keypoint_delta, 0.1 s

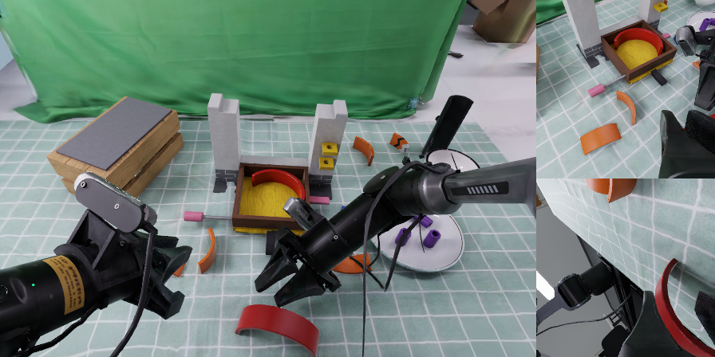R 21 458 207, -75 54 -39, 63 76 -15, 41. L -103 346 203, 46 61 64, 81 0 -58, 16. Camera 517, 2 73 69, 100 -3 0

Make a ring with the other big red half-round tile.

R490507498505500494499494497 L500500500497500502504500497
